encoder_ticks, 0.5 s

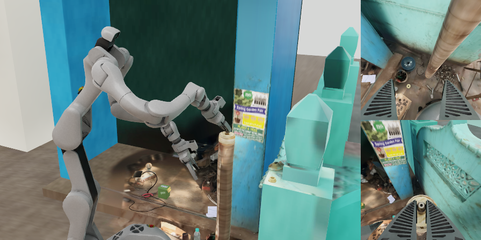R joints 4 -30 -61 -103 80 -56 -27, 614 116 1117, 49 51 -71, 72 -69 0, 22. L joints 68 0 0 -103 0 55 -1, 442 235 772, 49 0 -87, 0 -100 -1, 119. Base. Camera 537 -1852 1885, -9 94 -34, 100 9 0
2090,1704,1349,873,2964,1411,1736,22,2824,2053,2045,878,2052,2673,2041,119,0,0,2048

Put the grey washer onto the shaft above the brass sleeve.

2087,1703,1349,873,2961,1411,1737,16,2824,2053,2045,878,2052,2673,2041,119,0,0,2048
